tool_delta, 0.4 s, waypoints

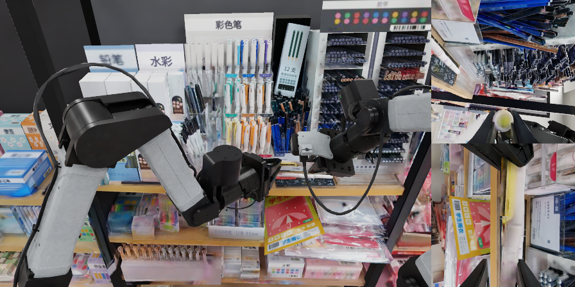R 216 450 560, -37 81 46, 3 -49 87, 22. L 130 451 569, 75 10 66, 2 -99 14, 12. Camera 570, -2 56 83, 100 3 0

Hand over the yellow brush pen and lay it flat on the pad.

R500499500500500501481 L500500500500500499493
